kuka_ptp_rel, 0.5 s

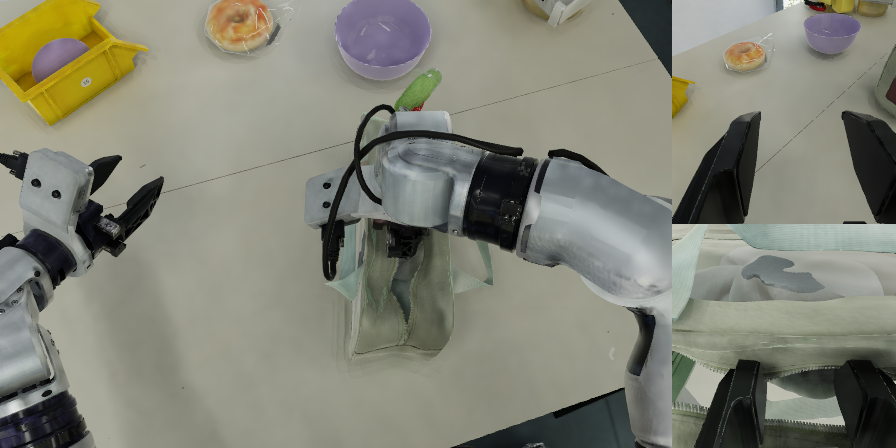R joints -120 -32 105 23 57 62 61, 324 -72 122, -1 0 -100, 96 -29 -1, 33. L joints -56 41 2 26 -15 32 -58, 444 167 173, 68 -68 -28, -71 -70 -5, 46. Camera 99 62 695, 41 -12 -90, -29 -96 0

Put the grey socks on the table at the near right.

R: PTP_REL {A1 -15.76, A2 -9.00, A3 4.16, A4 0.04, A5 -4.16, A6 -4.85, A7 17.49}
R: GRIP(0.0)
L: GRIP(45.5)
